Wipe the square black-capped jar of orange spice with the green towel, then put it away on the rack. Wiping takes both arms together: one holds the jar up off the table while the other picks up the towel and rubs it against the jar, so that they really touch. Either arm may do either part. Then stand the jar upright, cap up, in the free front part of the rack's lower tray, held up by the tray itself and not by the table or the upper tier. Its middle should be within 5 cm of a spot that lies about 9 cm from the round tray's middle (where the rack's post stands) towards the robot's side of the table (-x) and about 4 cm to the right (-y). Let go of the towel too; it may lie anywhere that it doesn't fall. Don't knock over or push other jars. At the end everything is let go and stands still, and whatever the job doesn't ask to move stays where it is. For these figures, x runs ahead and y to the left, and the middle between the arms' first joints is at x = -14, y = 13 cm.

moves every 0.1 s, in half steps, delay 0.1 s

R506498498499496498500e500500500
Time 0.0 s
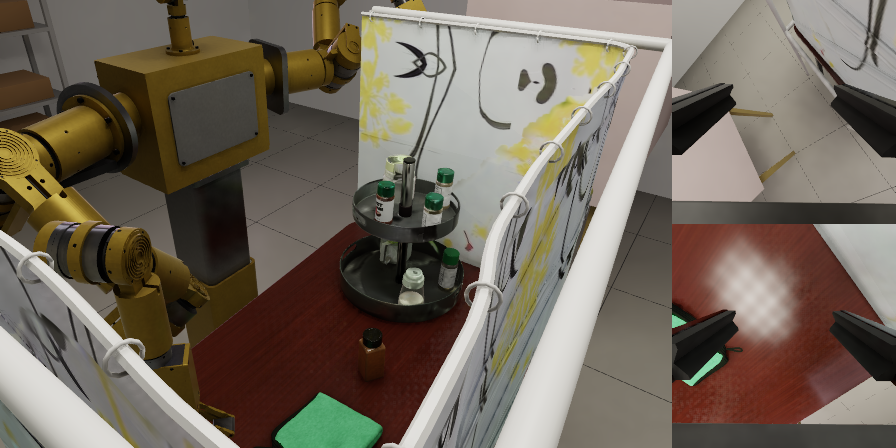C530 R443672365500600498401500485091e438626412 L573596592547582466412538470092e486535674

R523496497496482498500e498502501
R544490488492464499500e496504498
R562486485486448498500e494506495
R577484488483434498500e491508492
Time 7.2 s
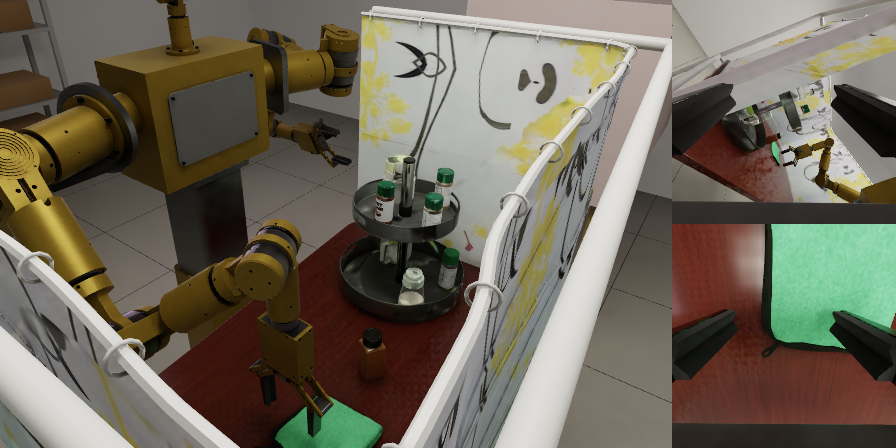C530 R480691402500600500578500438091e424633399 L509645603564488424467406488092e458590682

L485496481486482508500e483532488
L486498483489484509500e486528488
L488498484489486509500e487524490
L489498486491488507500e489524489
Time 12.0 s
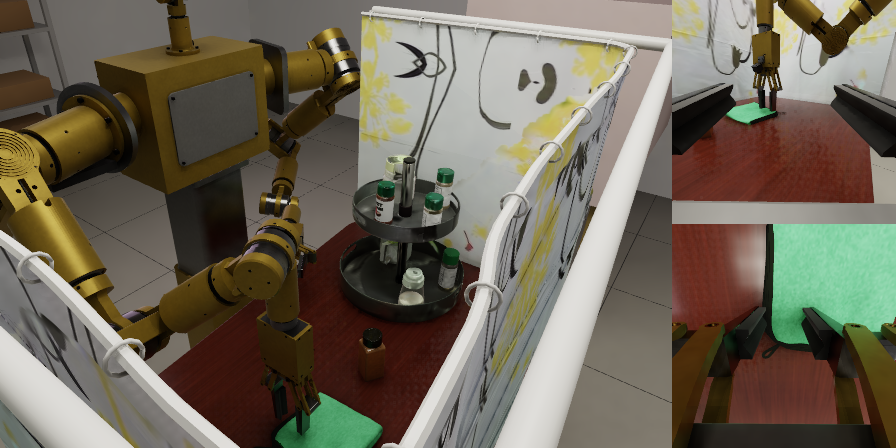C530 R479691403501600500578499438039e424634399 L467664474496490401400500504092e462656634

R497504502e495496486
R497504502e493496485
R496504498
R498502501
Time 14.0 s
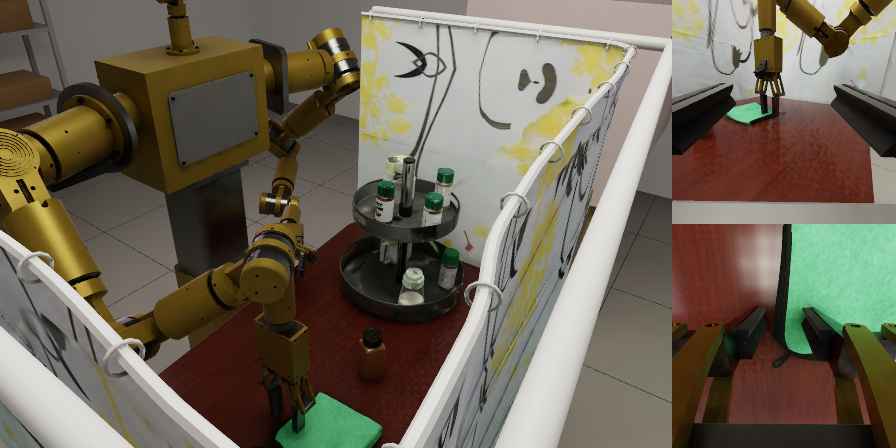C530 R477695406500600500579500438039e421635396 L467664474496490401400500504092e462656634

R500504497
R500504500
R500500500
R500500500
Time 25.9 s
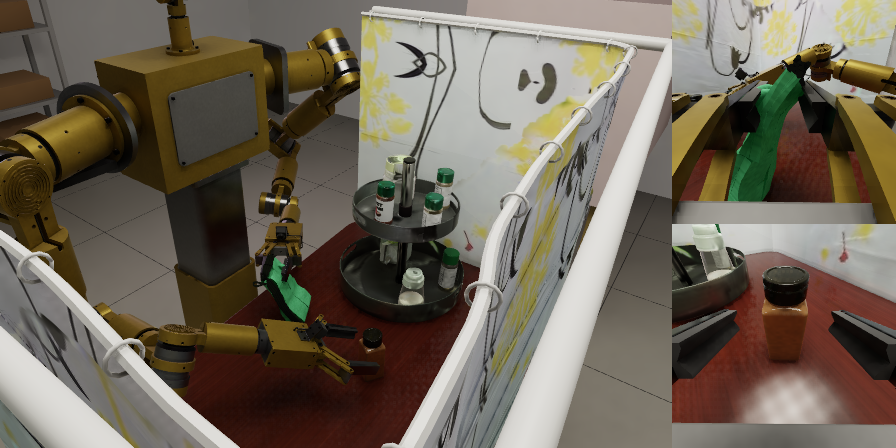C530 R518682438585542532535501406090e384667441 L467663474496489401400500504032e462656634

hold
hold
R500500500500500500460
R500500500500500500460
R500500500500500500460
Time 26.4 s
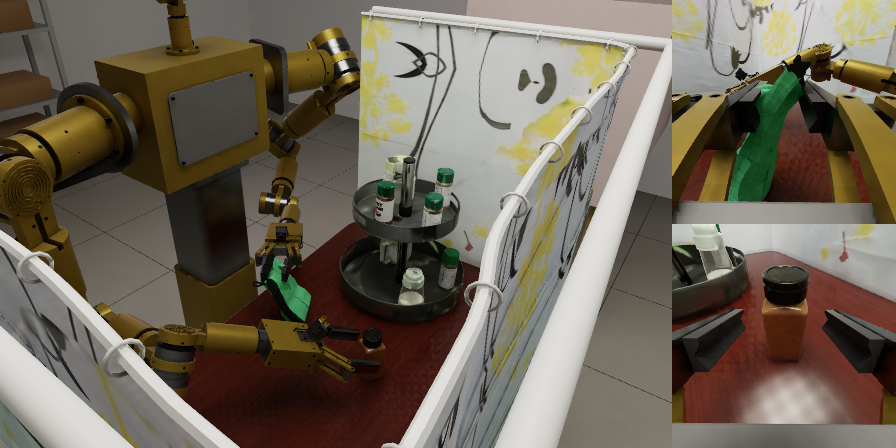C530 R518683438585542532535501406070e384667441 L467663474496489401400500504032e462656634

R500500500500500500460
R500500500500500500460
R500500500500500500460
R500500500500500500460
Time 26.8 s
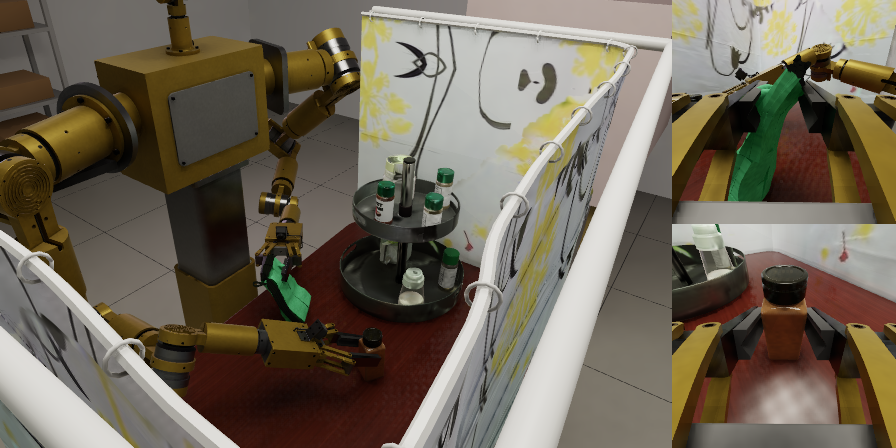C530 R518683438585542532535501406042e384667440 L467663474496489401400500504032e462656634

R500500500500500500460
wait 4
R502482503500494500490e509500473
R504446505502482499490e525496418
R502424496499476498490e535488376
R499442486494482499490e527484395
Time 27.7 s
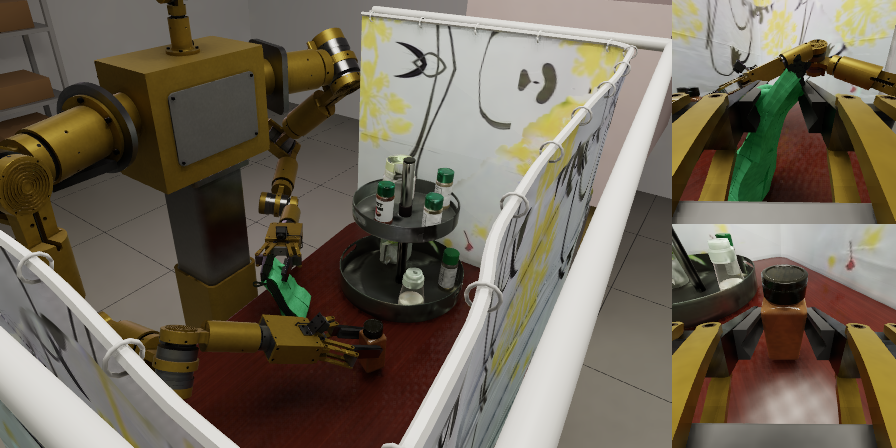C530 R518676439582542540543502410042e387667433 L467663474496489401400500504032e462656634

R500474487494492499490e512490450
R501494494
hold
hold
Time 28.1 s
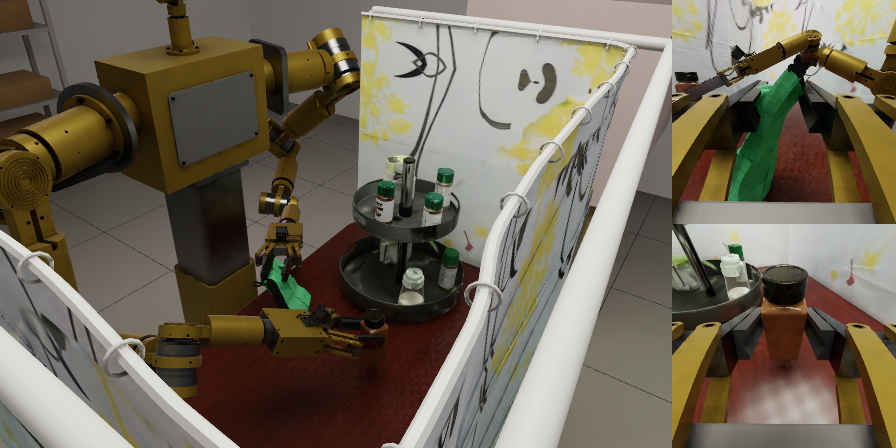C530 R518670438580542543548500412042e390665421 L467663474496489401400500504032e462656634

hold
R494500502501498502490e502500499
R481502512500492503490e505498496
R464500523500482503490e508496491
R443498531501474504490e513494487
R427494534502470506490e515494486
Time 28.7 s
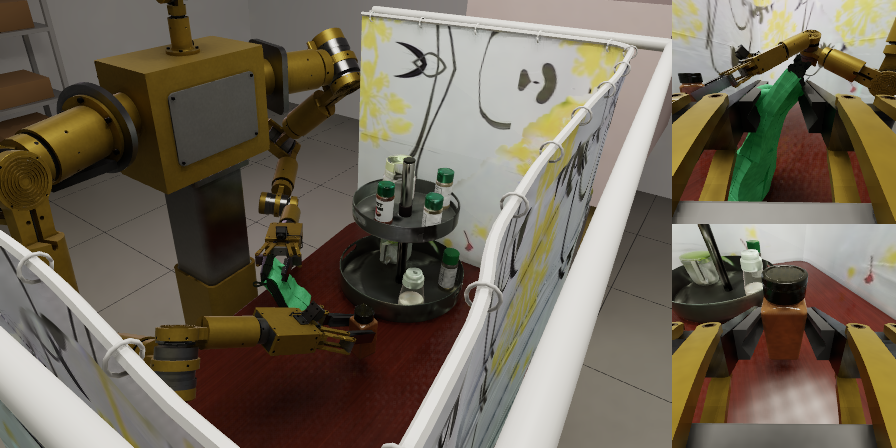C530 R511671443573544552557502418042e391664420 L467663474496489401400500504032e462656634

R414486536502464503490e518492484
R403478535500460500490e518492481
R397474530500460497490e516490482
R396474520502462496490e515492483
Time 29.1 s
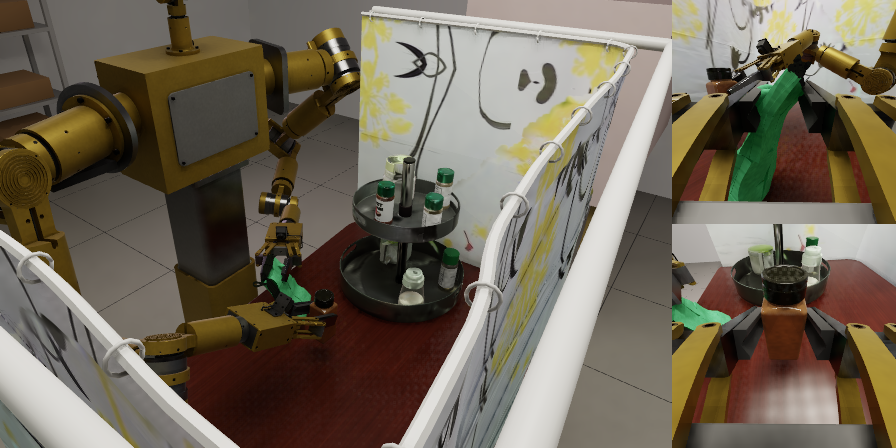C530 R491668452554545571578504438042e395663416 L467663474496489401400500504032e462656634

R401474513501466494490e513492485
R415476508501470494490e512492486
R436484502499478496490e510494490
R463490498499488496490e506496495
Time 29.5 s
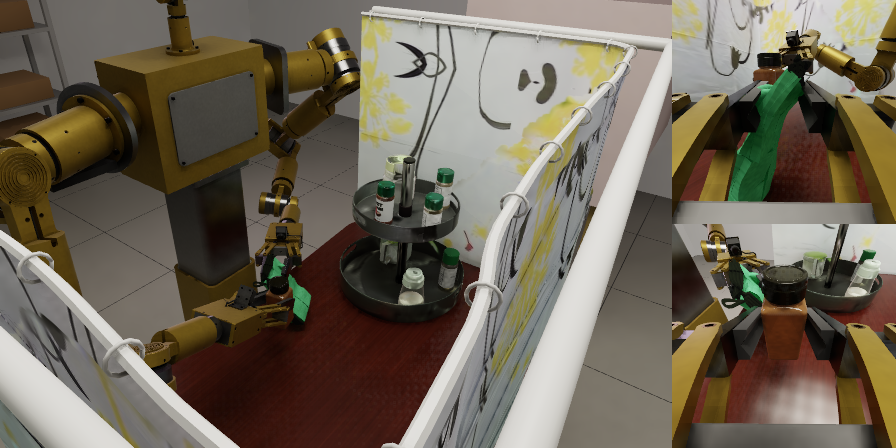C530 R470663455536543583592502460042e397661414 L467663474496489401400500504032e462656634

R489496499e503498498
hold
hold
hold
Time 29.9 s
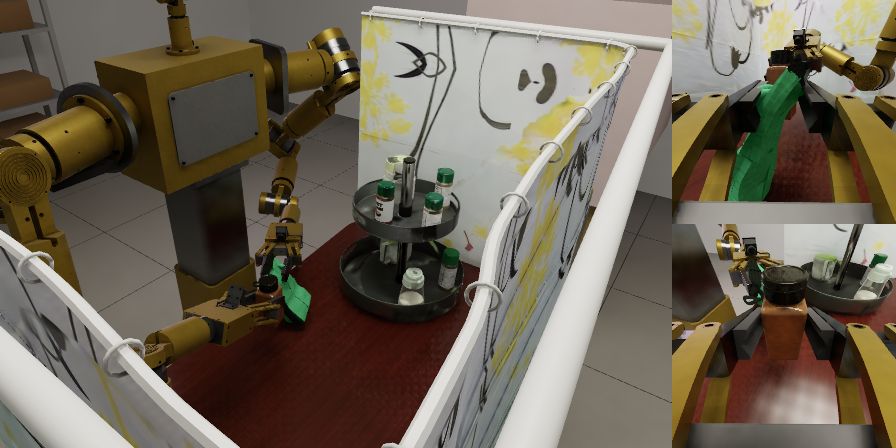C530 R466662455533543584593501463042e398661413 L467663474496489401400500504032e462656634

hold
L502500499
L500500497
L499500496
L501500494
L501500494
L501498494
L499498493
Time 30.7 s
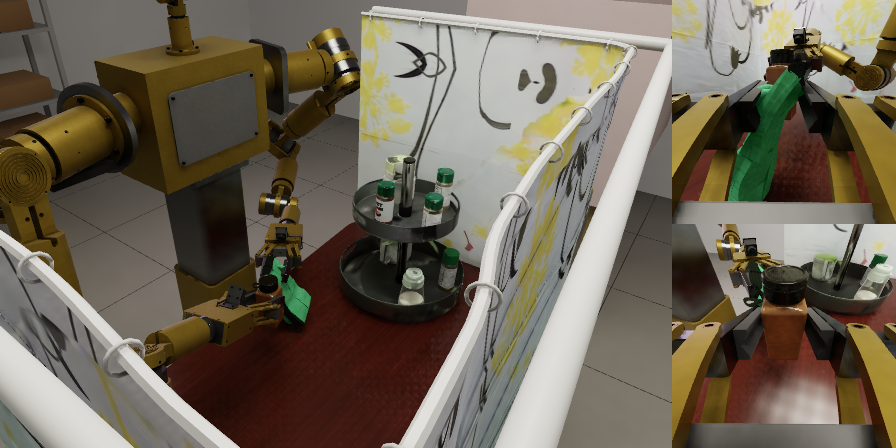C530 R466662455533543584593501463042e398661413 L467663473496489401400500504032e462656633

L501500494e512508496
L501500494e513508497
L496498495
L499498496
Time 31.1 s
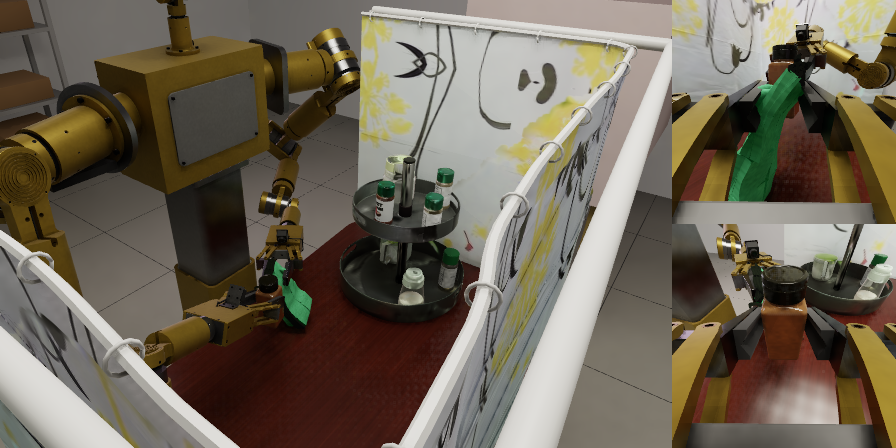C530 R466662455533543584593501463042e398661413 L467664472497490401400500503032e463657633

L501498494
L501498494
L498500494
L498500494
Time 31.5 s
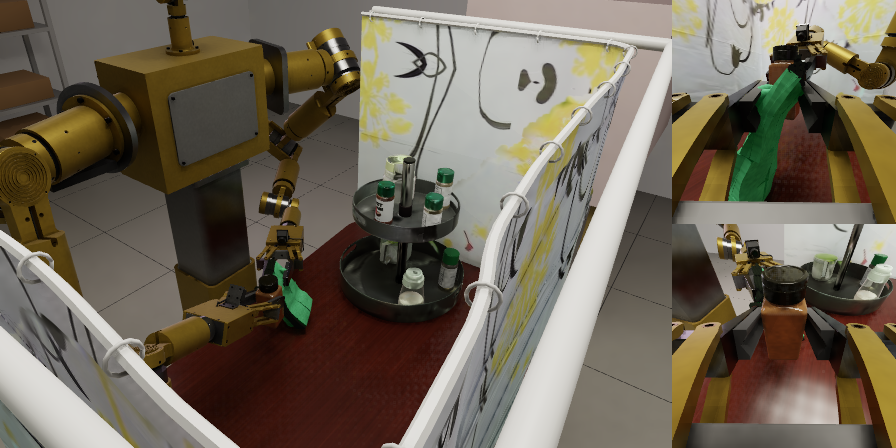C530 R466662455533543584593501463042e398661413 L467664471497490401400500503032e464658632

L501498494
L501498494
L501500494
L501500494e510508497
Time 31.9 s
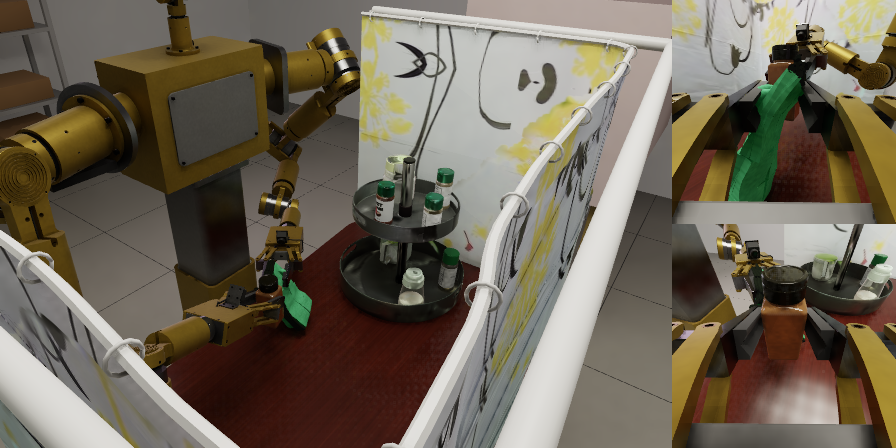C530 R466662455533543584593501463042e398661413 L467664470497490401400500503032e464658631

L501498494e510508497
L498496494
L499500496
L499500496
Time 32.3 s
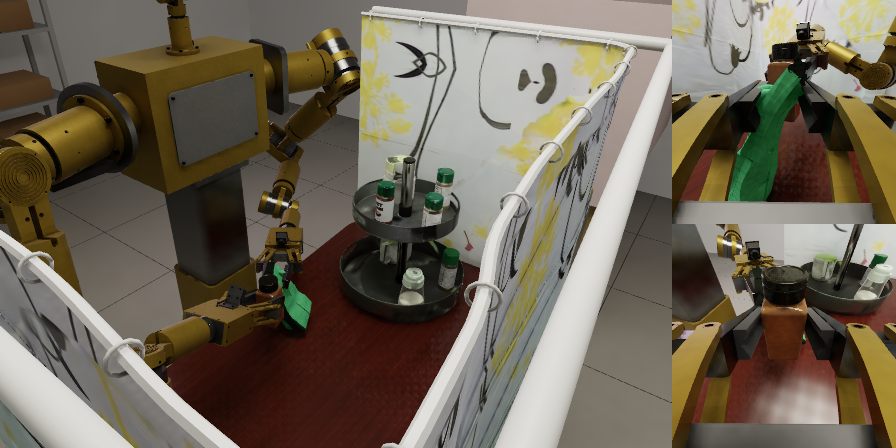C530 R466662455533543584593501463042e398661413 L467664469497490401400500503032e465659630

L501500494
L501498494
L499498493
L501500494
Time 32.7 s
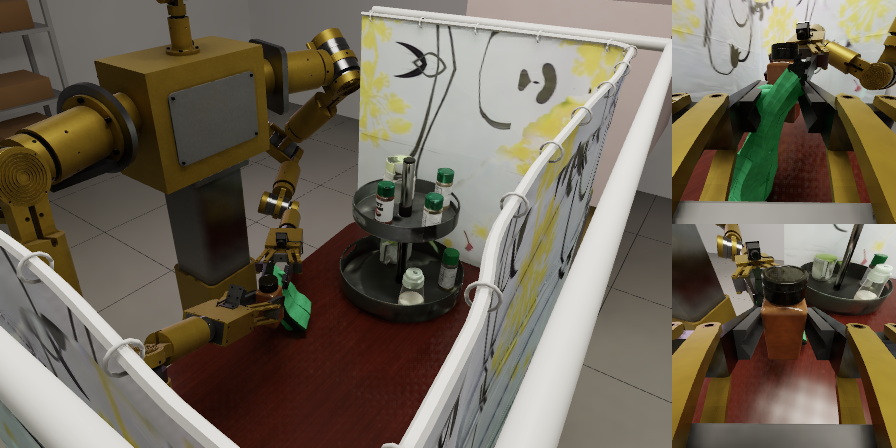C530 R466662455533543584593501463042e398661413 L467664468497490401400500504032e465659629

L501500494
L501498494
L501498494
L501500494
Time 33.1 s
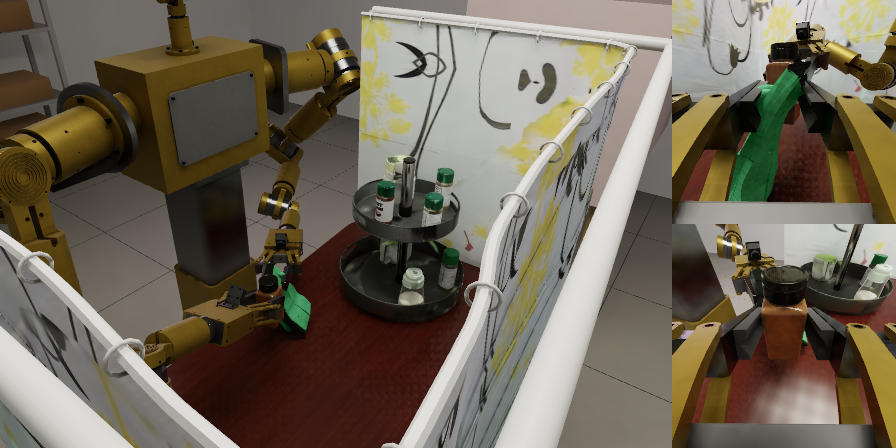C530 R466662455533543584593501463042e398661413 L467664467496490401400500504032e465659628

L499500493
L498498494
L500500500
L500500500
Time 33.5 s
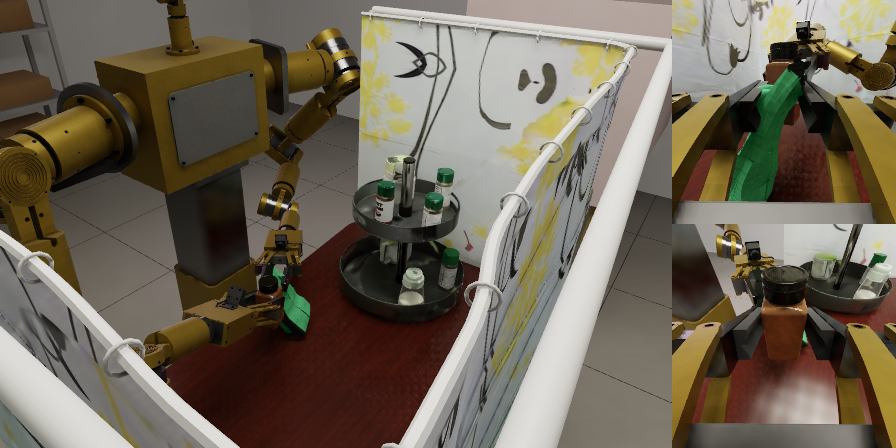C530 R466662455533543584593500463042e398661413 L467664466496490401400500504032e465659627

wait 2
L500512497
L500524497
L499522498
L499494498
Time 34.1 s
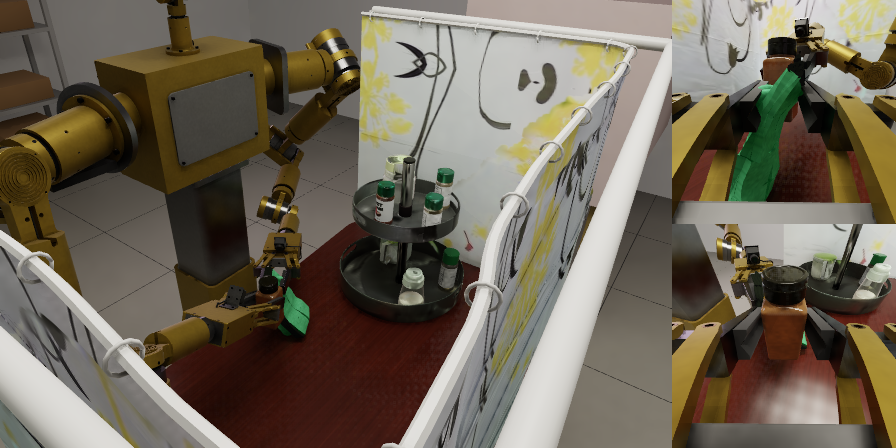C530 R466662455533543584593500463042e398661413 L466666466496489401400500504032e465660627

L500476500
L500466500
L500464500
L500490500
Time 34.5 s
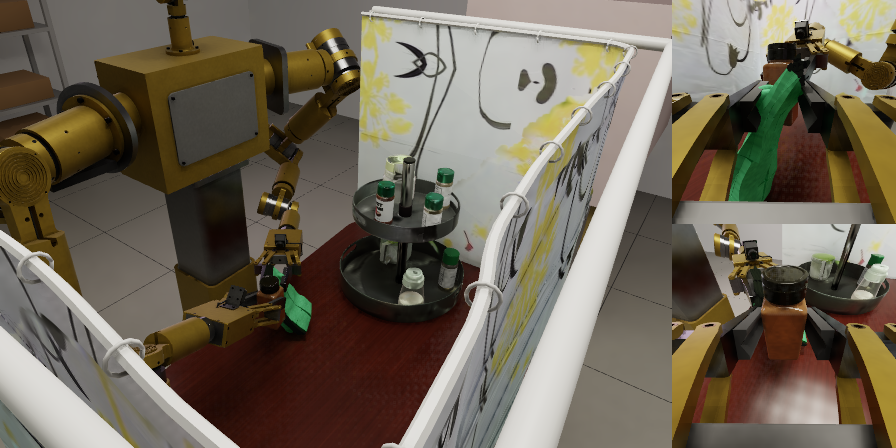C530 R467662454534543584593500463042e398661413 L467663466496490401400501504031e464659627

L502516499
L500520497
L500522497
L499526498
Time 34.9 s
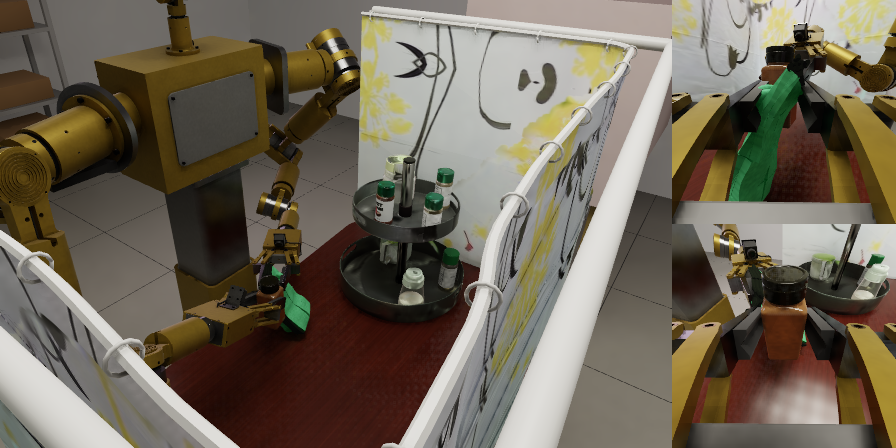C530 R467662454534543584593500463042e398661413 L466663466496489401400500504031e465660627

L499524498e519510498
L499496498e512506503
L499472498
L500466500
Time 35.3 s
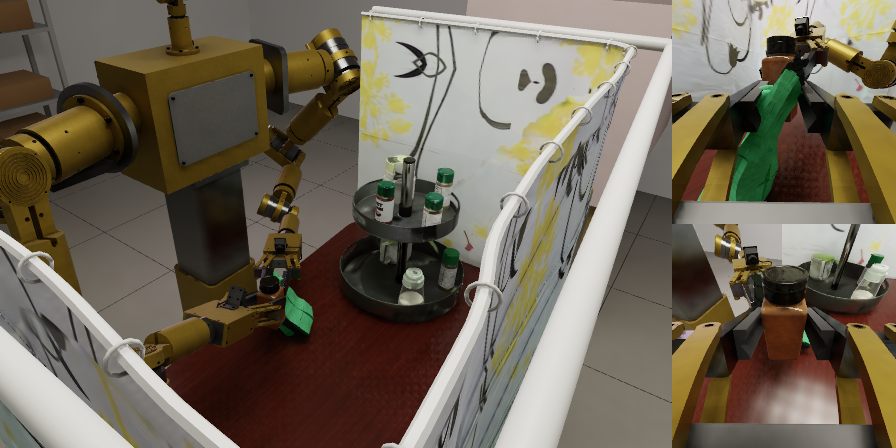C530 R467662454534543584593500463042e398661413 L467665465496490401400500504031e466661627

L503464500
L500490500
L499516498
L500522497
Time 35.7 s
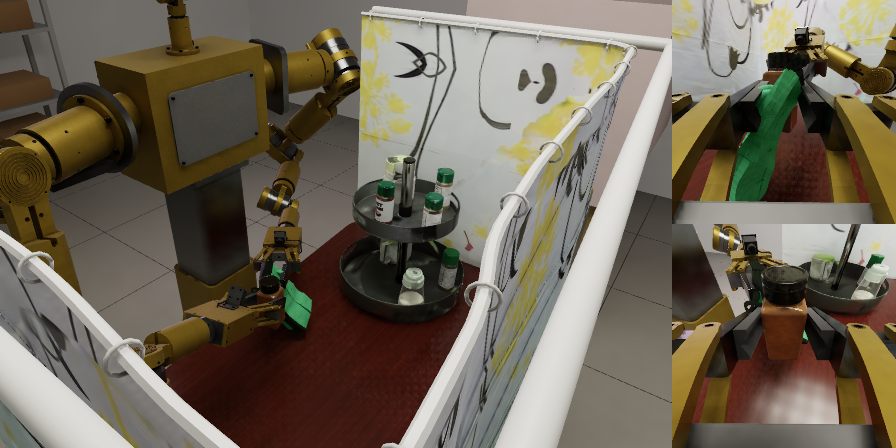C530 R467662454534543584593500463042e398661413 L466661465496489401400500504031e465660627

L500520497
L499520498
L500520500
L500516500
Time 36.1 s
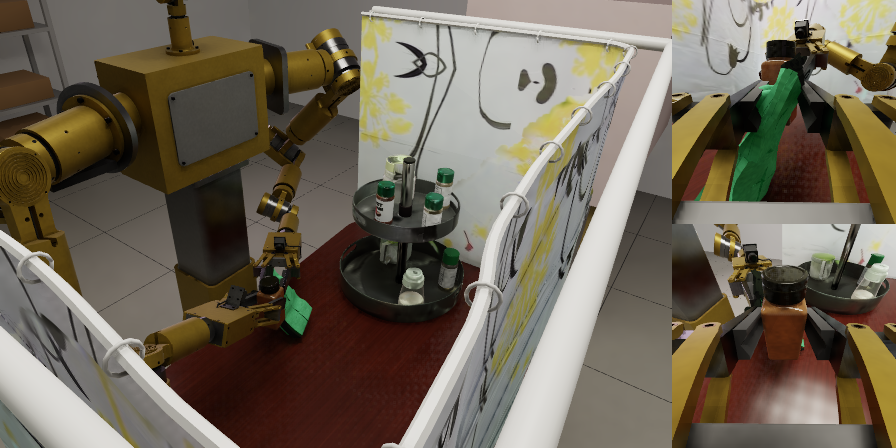C530 R467662454534543584593500463042e398661413 L466665465497489401400499504031e466661626

L500494500
L500474500
L500466500
L500464500
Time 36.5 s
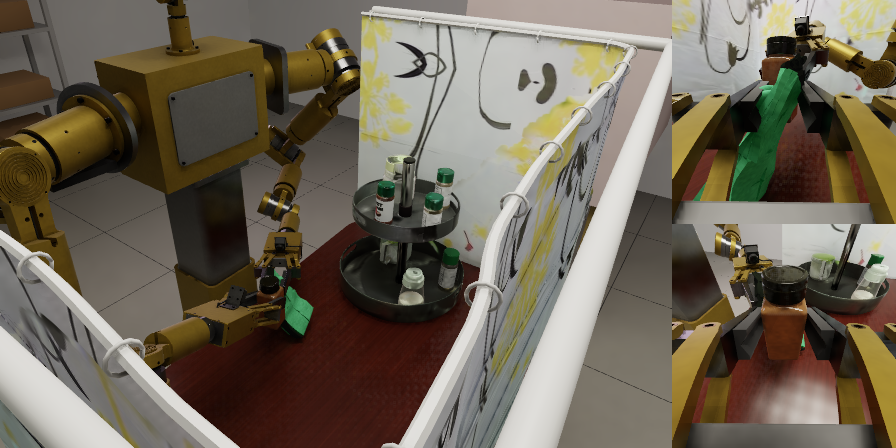C530 R467662454534543584593500463042e398661413 L467665465496490401400500504031e466660627

L500478500
L500492500
hold
hold
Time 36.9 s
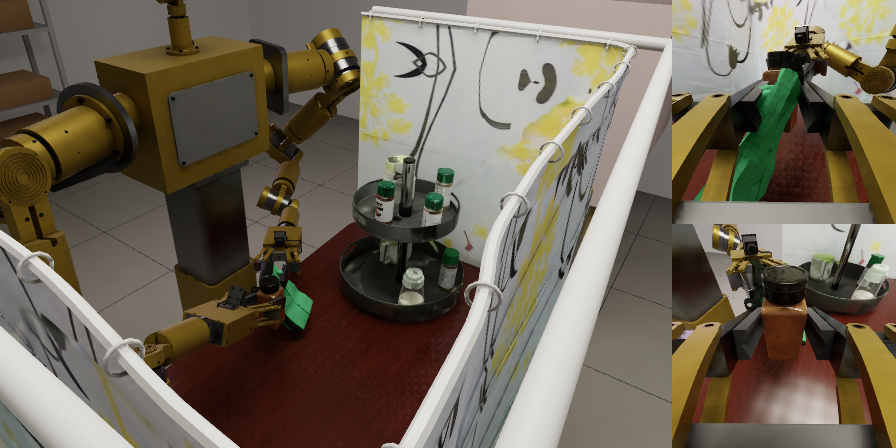C530 R467662454534543584593500463042e398661412 L467661465496491401400500504030e465660627

hold
R516488488e519488488
R544468466e547466466
R552462459e552460462
R528476478e528478478 L500500500500500500472
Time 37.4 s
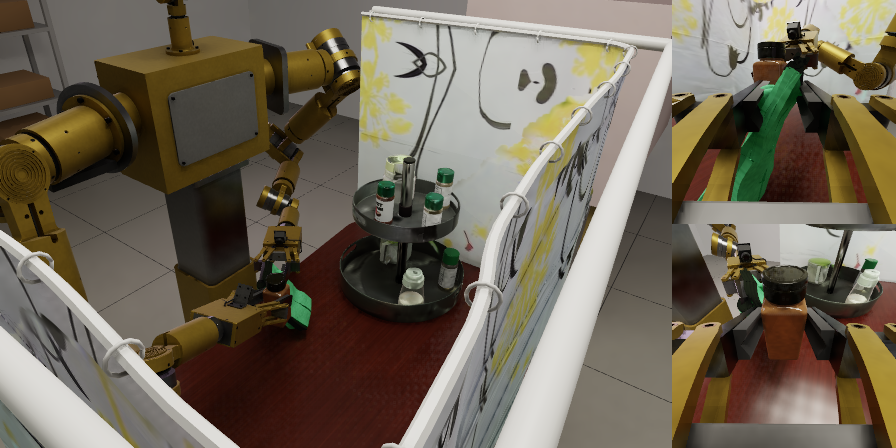C530 R472658451533542585593501463042e403658410 L467661465496490401400500504028e465660627

R508492494 L500500500500500500472
L500500500500500500472
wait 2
L502514499503500500490e499500498
L504550499510500497490e492496496
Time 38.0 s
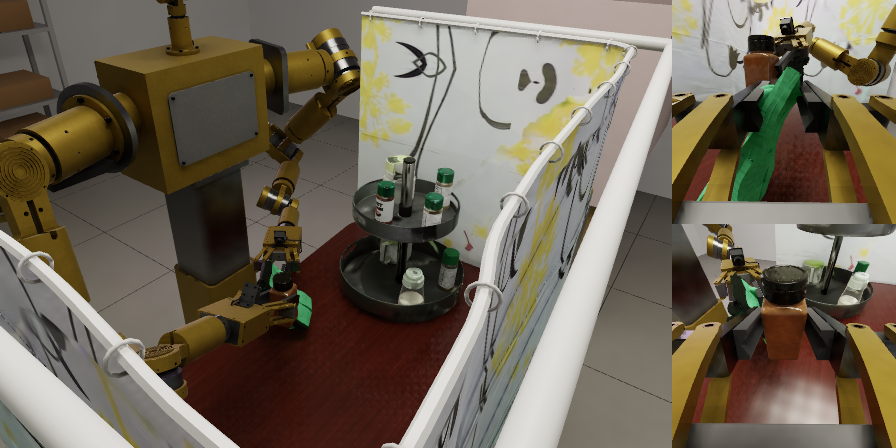C530 R474656449533543584593500463042e406655407 L467661465496490401400500504028e464659627

L504586499518498496490e484492495
L504604502522498498490e478490492
L502600506522500503490e479490493
L499576508517500499475e485492497
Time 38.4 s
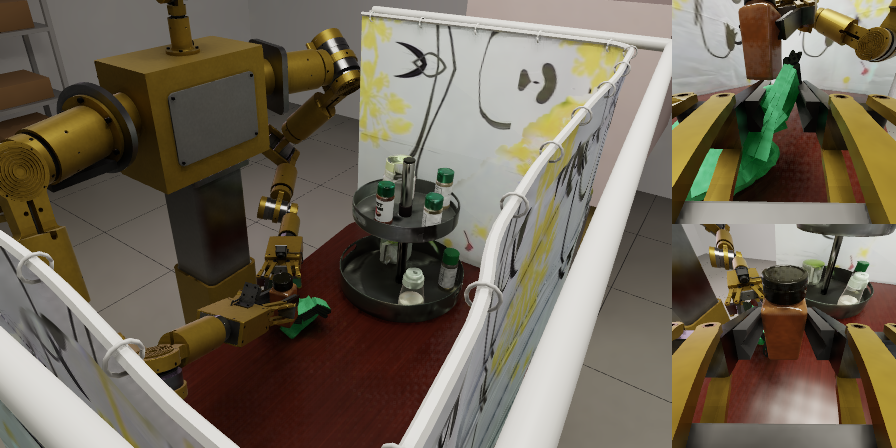C530 R474657449533543584593500463042e406655407 L467676464497501400400501503026e462658625

L501530504506498501475e493496498
L500510503502500503475
L497506502
L498504501
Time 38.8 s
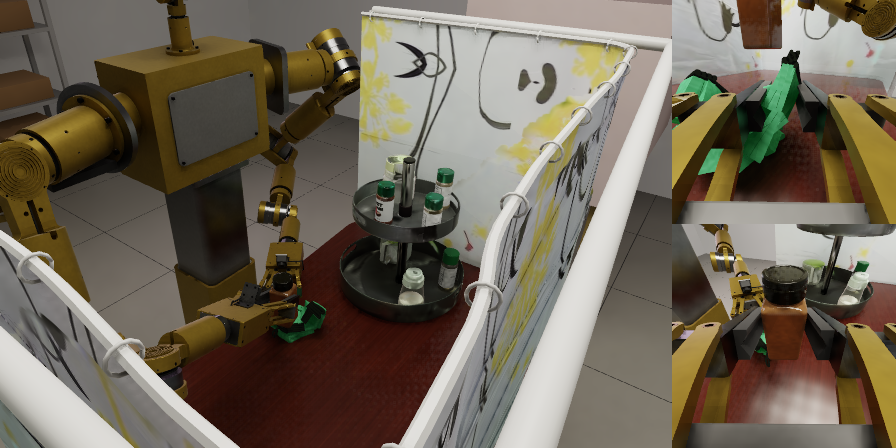C530 R474657449533543584593500463042e406655407 L468682465497506400400502503025e460658625

L498506501
L498504501
L498504501
L498506501
L500506503
L500504503500500500540
L498504501500500500540
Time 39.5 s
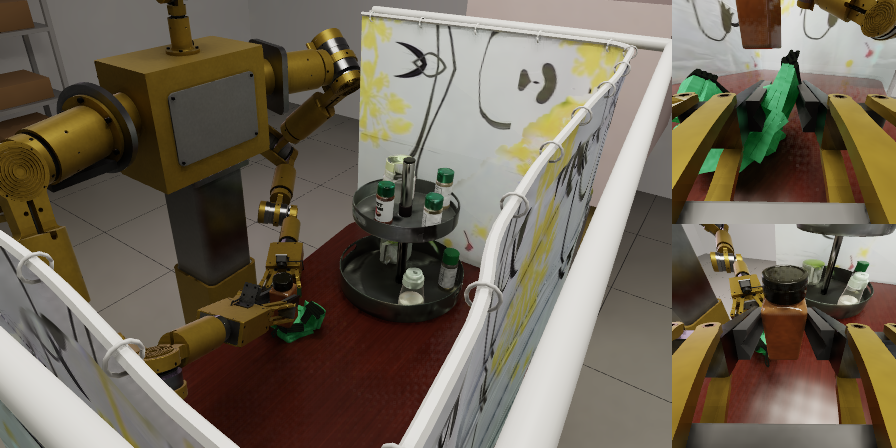C530 R474657449533543584593500463042e406655407 L467682465497506400400502503028e461658625

L498506501501500502540
L501504502501500502540
L501504502500500500526
L500502500500500500514
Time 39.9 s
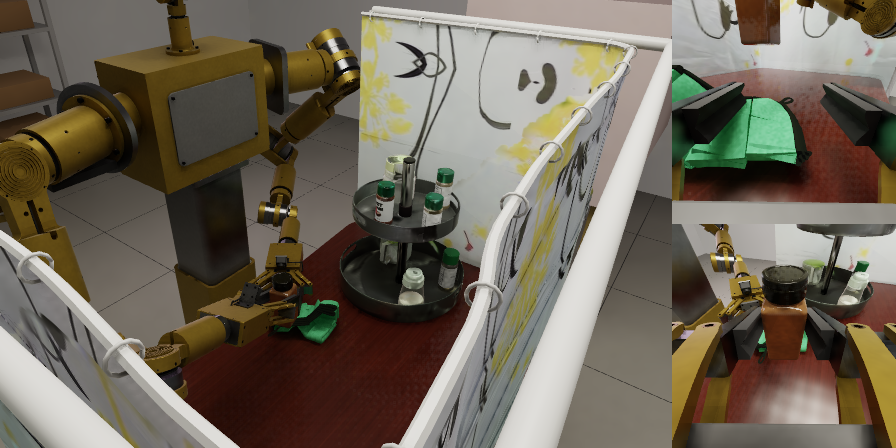C530 R474657449533543584593500463042e406655407 L467683465497507400400501503082e461658625

hold
hold
hold
hold
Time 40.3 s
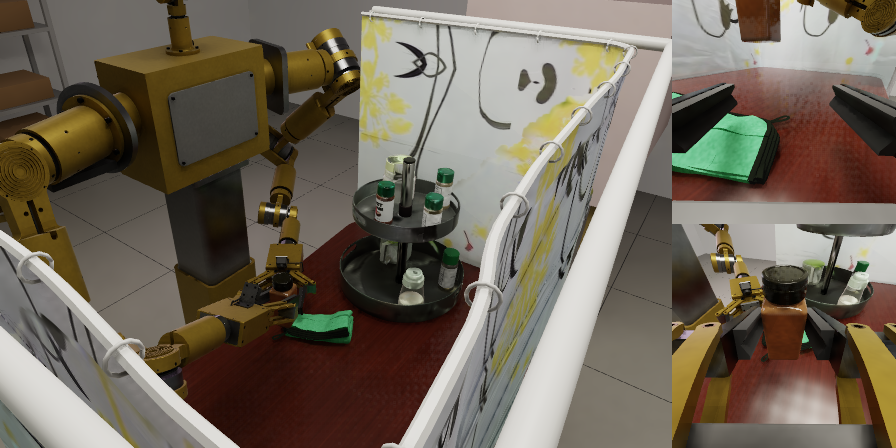C530 R474657449533543584593500463042e406655407 L467683465497507400400501503090e461658625

hold
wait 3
L503498510499500496500e503500510
L508496539494502482500e518500536
L509490577485508468500e541502569
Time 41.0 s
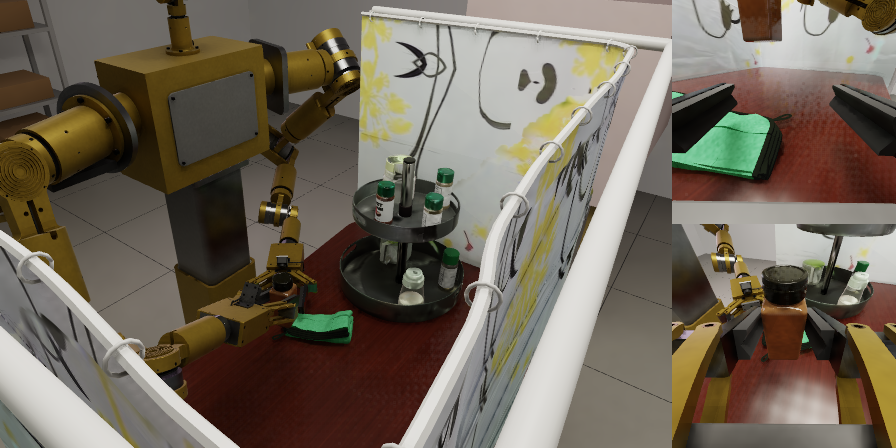C530 R474657449533543584593500463042e406655407 L468683467497506400400505503090e462658628

L506482605481514459500e563500590
L502474623478516452500e576492601
L493464627476518453500e583484600
L487462619478518459500e580480587
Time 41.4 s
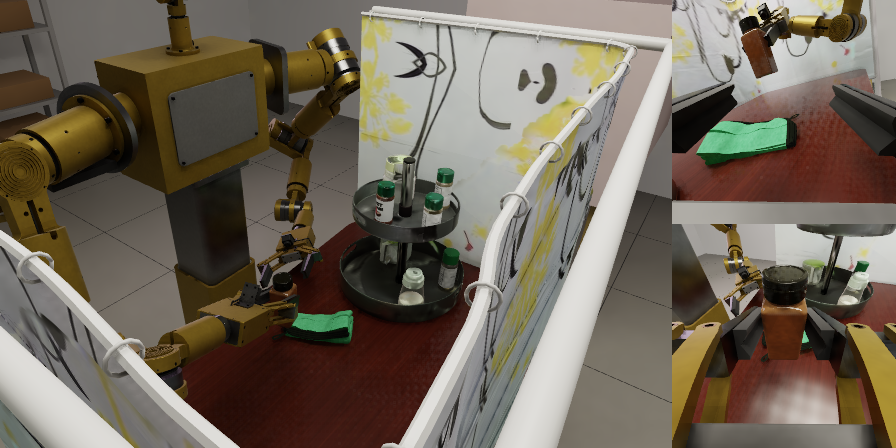C530 R474657449533543584593500463042e406655407 L469676489487491401407536508090e474657644

L485466598481516466500e567480567
L487478561488512481500e544486540
L494494525498506494500e519494515
L501502504
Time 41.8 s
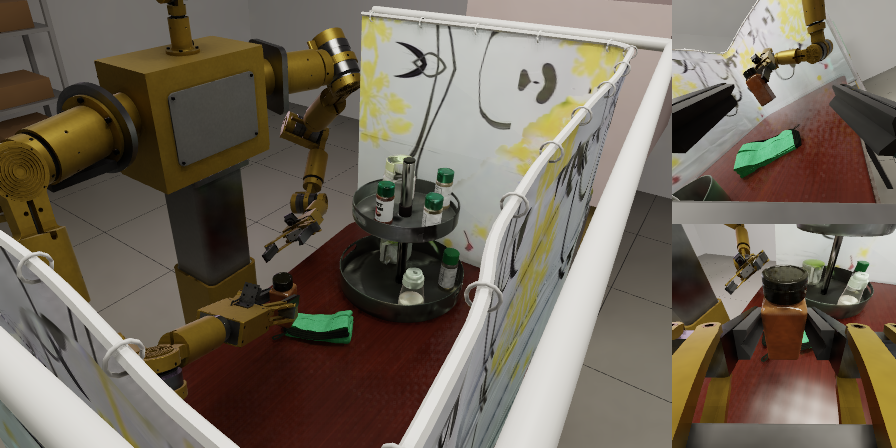C530 R474657449533543584593500463042e406655407 L467669506475482405417555511090e486654657

L500500500
hold
hold
R512504516e503502508
R544514557502502503490e509504531
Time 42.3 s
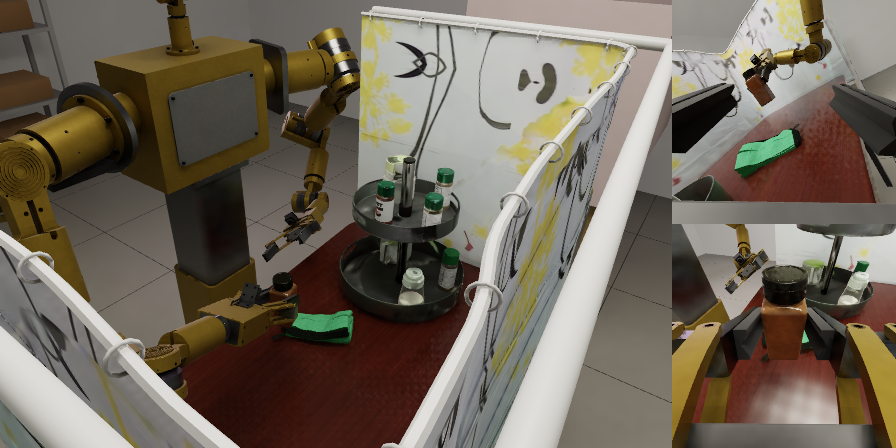C530 R475657450533543584593500463042e406655409 L467669506475483405418556512090e487654657

R575524606e513506556
R585530642502500503490e517506571
R578526655500498500490e515504575
R558516640e512500564
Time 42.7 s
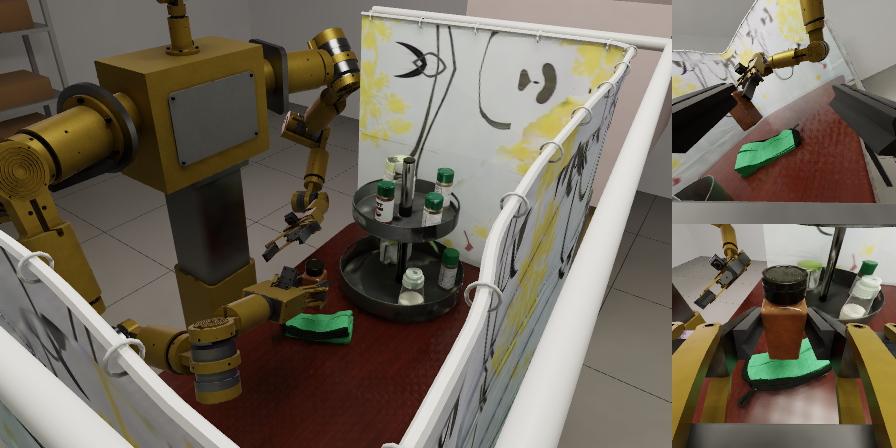C530 R491663472534543584592502461042e408657418 L467669506475483405418556512090e487654657

R530506593500498497490e506500543
R508500539e500502520
R502500509
hold
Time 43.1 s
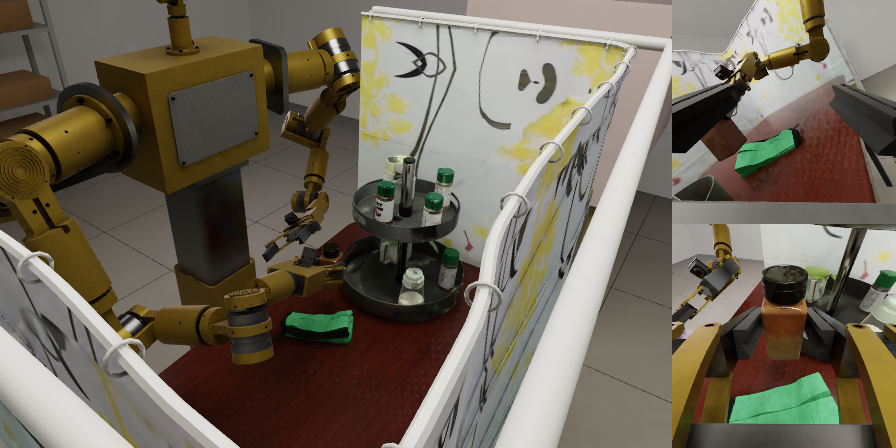C530 R497664487534543584593500462042e410657426 L467669506475483405418556512090e487654657

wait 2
R510500513e502498506
R537502545500506500490e506496518
R560500577501512502490e511494530
R564498595500512500490e514490537
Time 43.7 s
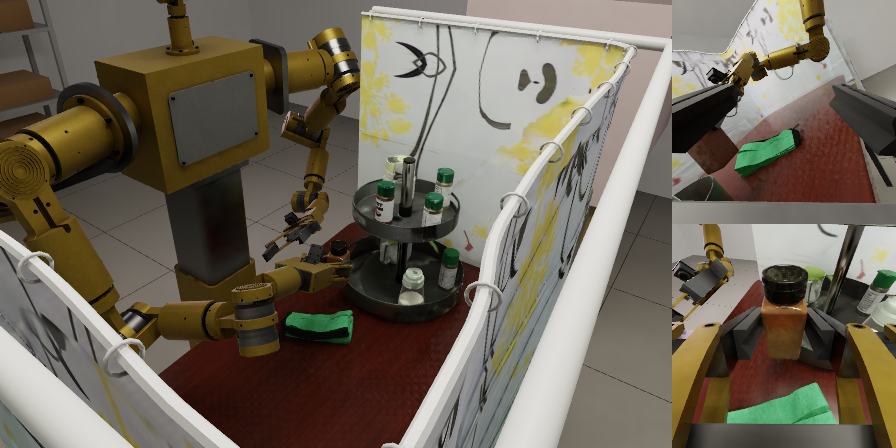C530 R503665493537543582591501458042e410656429 L467669506475483405418556512090e487654657

R553494591499508498490e514490535
R532492564499504498490e510492523
R511496527e505496509
R501498507
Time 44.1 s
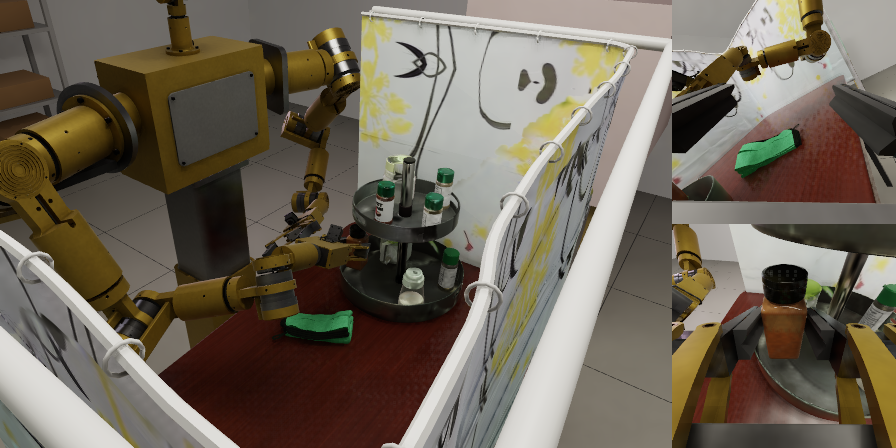C530 R513665508543543580588500453042e412655434 L467669506475483405418556512090e487654657

hold
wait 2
R507530502e491506505
R515588509e480512513
R510602513e477514516
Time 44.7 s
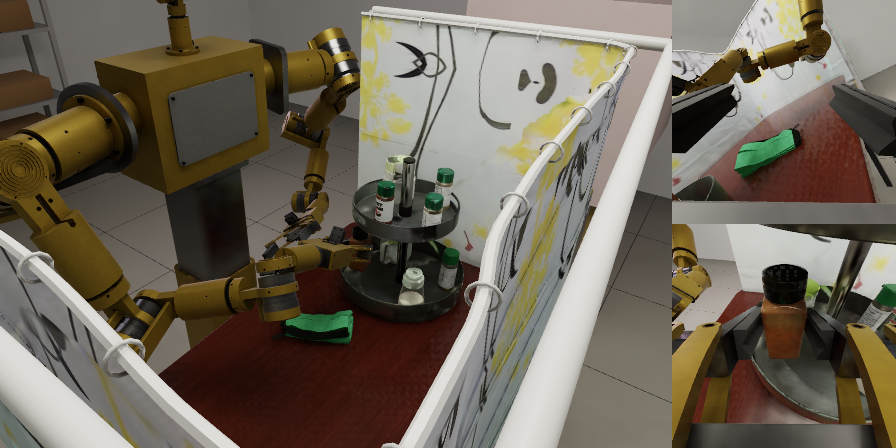C530 R515669508543543579588499452042e412655435 L467669506475483405418556512090e487654657

R497556510e486508508
R497512502
hold
hold
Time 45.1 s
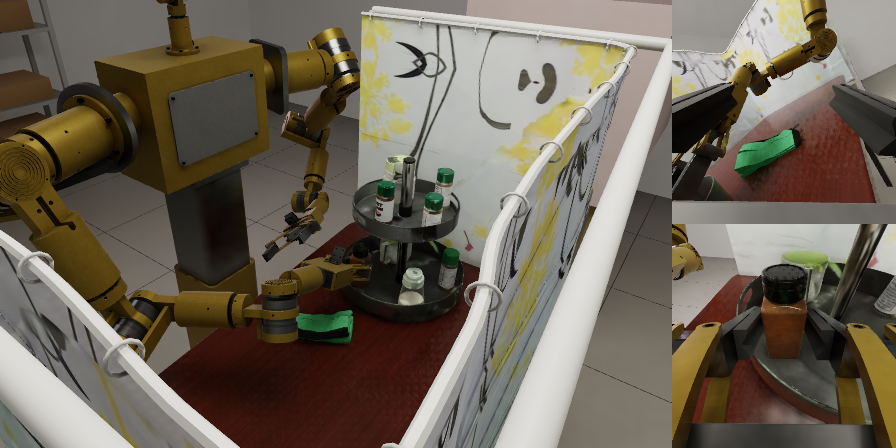C530 R515680510542543580588501453042e409656437 L467669506475483405418556512090e487654657

hold
R500502500
R500504500
R500506500
R500506500
R500504500
R500504500
R500506500e496502485
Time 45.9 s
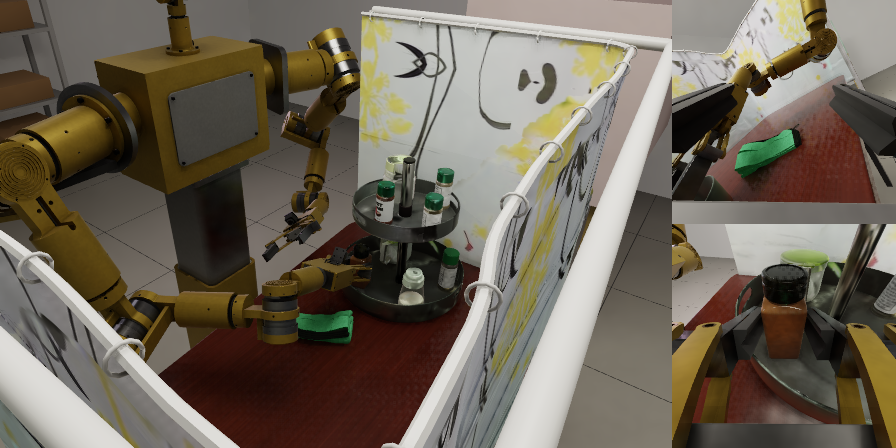C530 R515681510543543579588500453042e409656437 L467669506475483405418556512090e487654657

R500506500e496502482
R499510498
R499506498
R500500500
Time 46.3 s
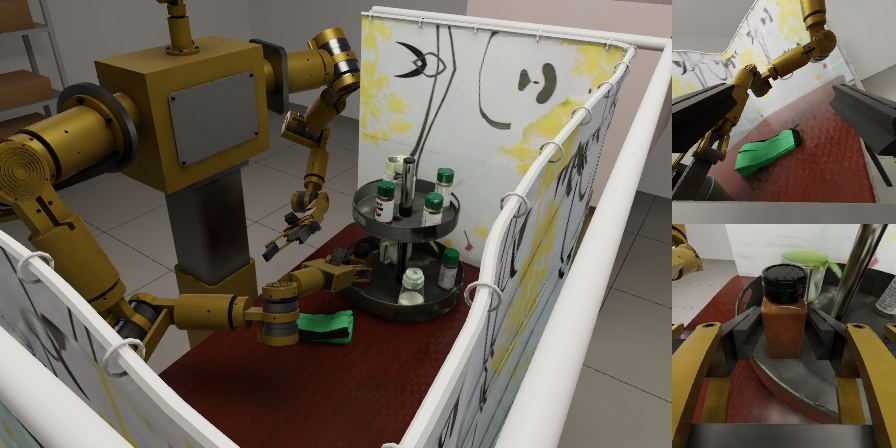C530 R515681511543542580588501453042e409657435 L467669506475483405418556512090e487654657

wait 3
R500502500500500500521
R500502500500500500521
R500500500500500500519
R500500500500500500506
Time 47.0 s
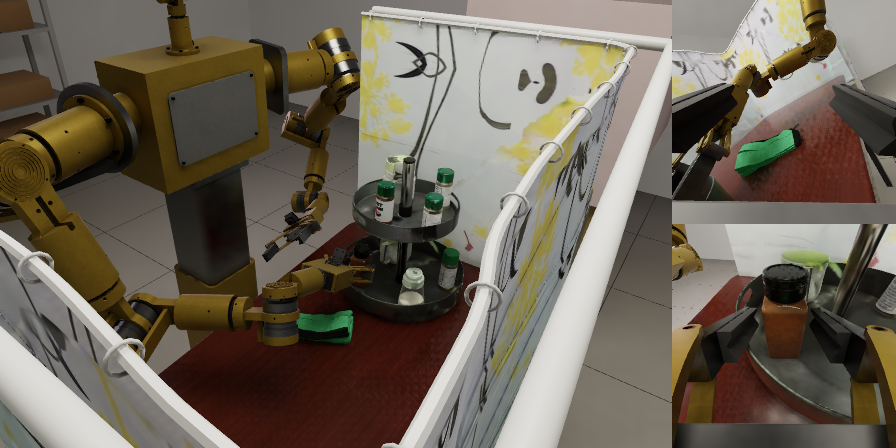C530 R515681511543542580588501453058e409657435 L467669506475483405418556512090e487654657

hold
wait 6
R490484477500496500500e505498481
R467446432501486502500e517488441
R452416396500482500500e527476411
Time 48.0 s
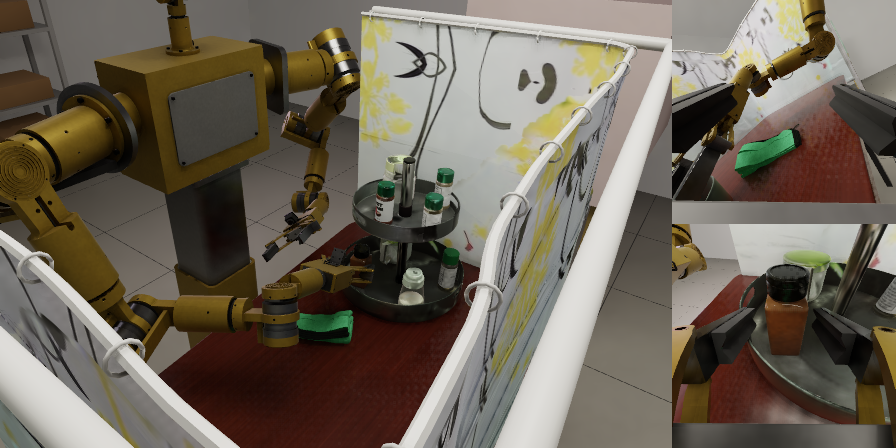C530 R513679507539542582590502456061e410656432 L467669506475483405418556512090e487654657

R463430404498486497500e519478424
R488474451498494497500e507488464
R502496486
hold
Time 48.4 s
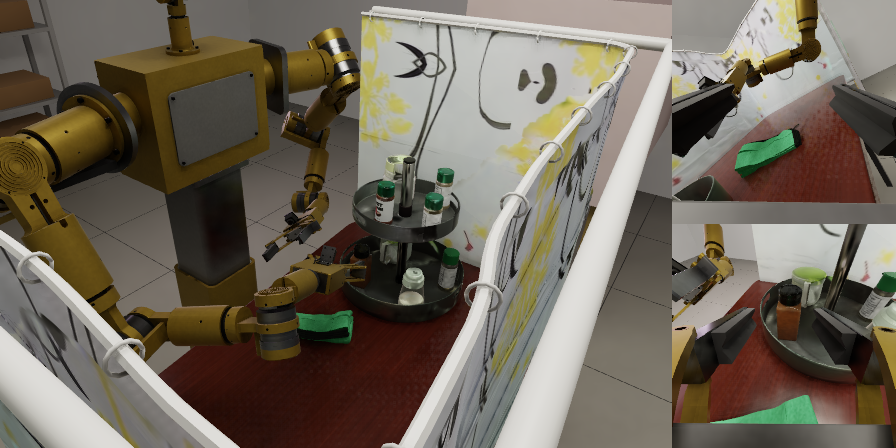C530 R506667493533542585593501464061e413653420 L467669506475483405418556512090e487654657

hold
hold
hold
hold
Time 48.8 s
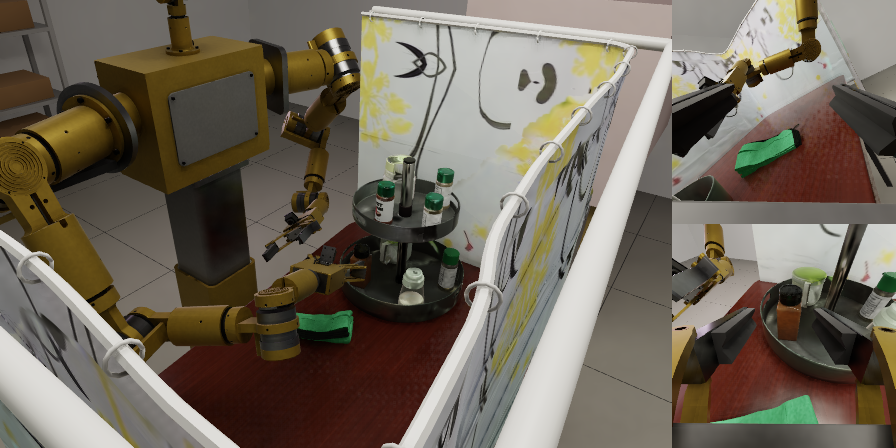C530 R506667493533542585593501464061e413653420 L467669506475483405418556512090e487654657

hold
hold
hold
hold
